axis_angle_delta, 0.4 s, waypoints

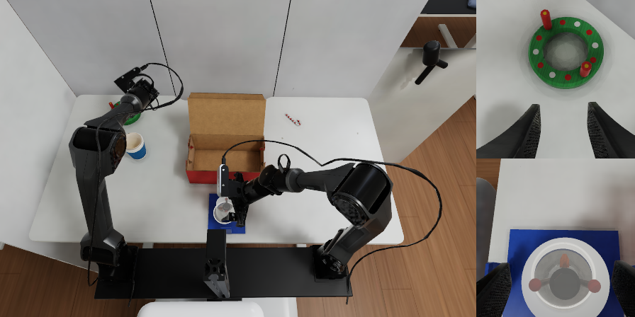R 152 1 78, -3 58 -81, 100 3 -2, 79. L 498 330 123, 37 46 -81, 73 -68 -5, 36. Camera -143 -25 933, 48 -2 -88, -1 -100 1

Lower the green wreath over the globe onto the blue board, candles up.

right position: 0.0 -0.1 -0.1; rotation: -0.88 -0.07 0.46 0.3; gripper: 7.9
left position: 4.5 0.7 -4.3; rotation: 0.11 -0.74 0.66 6.5; gripper: 3.4
